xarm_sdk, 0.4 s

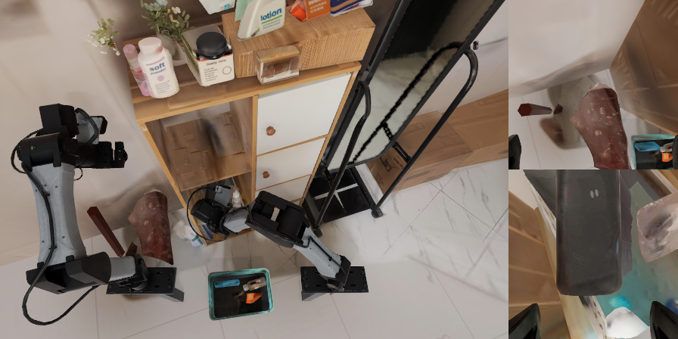R 285 101 505, 68 22 -70, -4 -94 -34, 72. L 280 359 864, 48 2 -88, 3 -100 0, 98. Camera -138 -42 1548, 48 -1 -88, -1 -100 1
right.set_servo_cartesian([285.3, 100.8, 505.1, -154.1, -38.8, -19.5])
right.set_gripper_position(623)
left.set_servo_cartesian([280.3, 358.7, 863.6, -179.8, -28.6, 1.5])
left.set_gripper_position(850)

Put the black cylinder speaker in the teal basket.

right.set_servo_cartesian([288.0, 99.8, 507.6, -153.2, -39.7, -20.8])
right.set_gripper_position(634)
left.set_servo_cartesian([280.4, 358.7, 863.9, -179.8, -28.6, 1.5])
